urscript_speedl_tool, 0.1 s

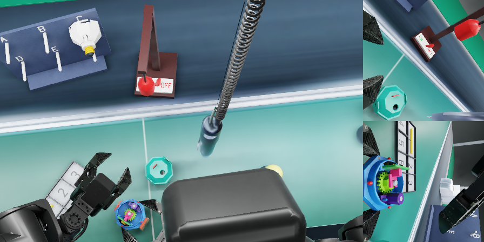R -146 1170 82, -80 26 54, 56 0 83, 79. L -167 1068 206, 33 63 70, 75 27 -60, 54. Camera 1217, 0 96 29, 100 0 0

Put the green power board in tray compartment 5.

speedl(in_tool([0.000, 0.000, 0.000, 0.00, 0.00, 0.00]), a=5) # right
rq_move(76) # right
speedl(in_tool([-0.094, 0.106, -0.101, -0.34, -0.19, -0.08]), a=5) # left
rq_move(111) # left
